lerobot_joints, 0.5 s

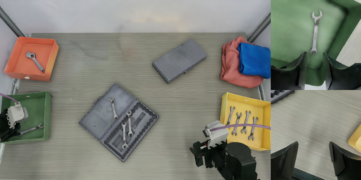R joints 13 40 32 -35 -7 -6, 213 -236 136, 68 29 -67, 38 -92 0, 61. L joints 37 105 75 -66 26 102, 277 466 67, 19 -41 -89, -89 -46 2, 31. Camera 135 -7 863, 37 1 -93, 1 -100 0
{"right_j1.pos": 13.1, "right_j2.pos": 39.9, "right_j3.pos": 32.2, "right_j4.pos": -34.7, "right_j5.pos": -7.4, "right_j6.pos": -5.9, "right_grip.pos": 66, "left_j1.pos": 37.2, "left_j2.pos": 105.0, "left_j3.pos": 75.1, "left_j4.pos": -65.8, "left_j5.pos": 26.0, "left_j6.pos": 101.9, "left_grip.pos": 33}

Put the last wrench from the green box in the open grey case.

{"right_j1.pos": 13.1, "right_j2.pos": 39.9, "right_j3.pos": 32.2, "right_j4.pos": -34.7, "right_j5.pos": -7.4, "right_j6.pos": -5.9, "right_grip.pos": 67, "left_j1.pos": 37.8, "left_j2.pos": 106.0, "left_j3.pos": 71.3, "left_j4.pos": -62.1, "left_j5.pos": 29.1, "left_j6.pos": 109.5, "left_grip.pos": 33}
